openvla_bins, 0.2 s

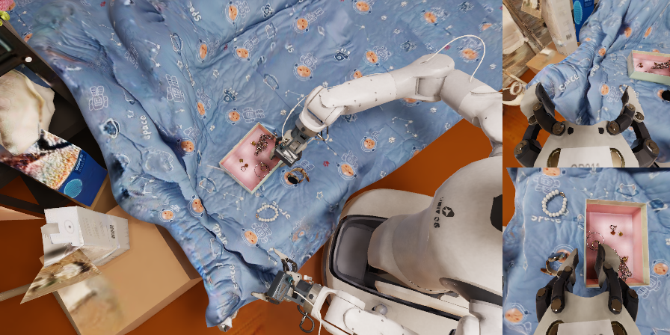R 86 -19 1194, -52 66 54, -74 -67 10, 30. L 25 282 1014, -85 -36 39, 47 -85 23, 126. Camera 1236, 0 -26 -97

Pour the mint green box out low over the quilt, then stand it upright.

128 130 132 128 134 126 61 128 128 128 128 128 128 255
